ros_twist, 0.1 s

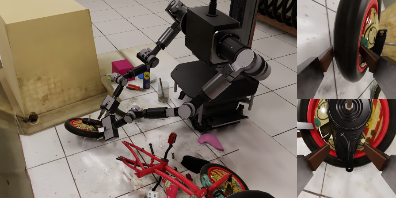R 704 -78 108, 65 28 -70, 15 -96 -25, 67. L 757 57 104, 57 -50 -65, -6 -81 58, 48. Camera 952 1539 1373, -28 -78 -56, -94 34 0

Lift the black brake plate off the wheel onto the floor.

right_twist: {linear: {x: 0.030, y: 0.014, z: -0.034}, angular: {x: 0.00, y: 0.00, z: 0.00}}
right_gripper: {position: 0.067}
left_twist: {linear: {x: 0.000, y: 0.000, z: 0.000}, angular: {x: 0.00, y: 0.00, z: 0.00}}
left_gripper: {position: 0.006}
